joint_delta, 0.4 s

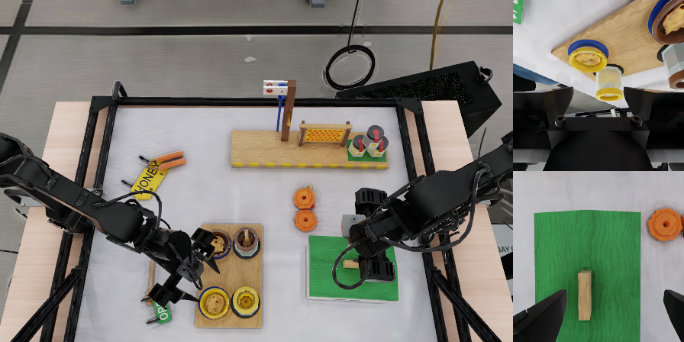R joints 27 79 76 -74 8 29, -103 -208 202, 2 26 -97, 100 -5 0, 67. L joints -22 85 45 -7 7 7, -171 114 99, -38 -57 -73, 83 -55 0, 70. Camera -314 8 1000, 43 -1 -90, 0 -100 1

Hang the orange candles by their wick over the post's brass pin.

R500500500500500500501 L499500504495503500484
